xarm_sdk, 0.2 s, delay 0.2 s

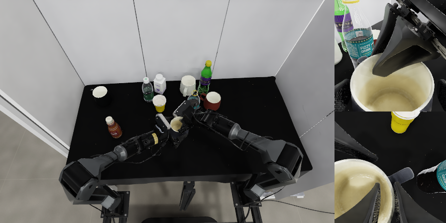R 295 -34 178, 50 36 -79, 70 -71 11, 14. L 264 -9 169, 48 -82 -33, -86 -50 0, 99. Camera -145 48 965, 53 -1 -85, -7 -100 -3
right.set_servo_cartesian([295.4, -34.1, 178.4, 171.9, -37.1, 49.5])
right.set_gripper_position(116)
left.set_servo_cartesian([264.1, -9.0, 168.7, 180.0, -70.9, -59.7])
left.set_gripper_position(843)

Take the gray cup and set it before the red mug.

right.set_servo_cartesian([296.0, -31.6, 185.7, 171.8, -38.8, 50.4])
right.set_gripper_position(0)
left.set_servo_cartesian([236.7, 40.0, 174.6, 180.6, -69.2, -60.4])
left.set_gripper_position(850)
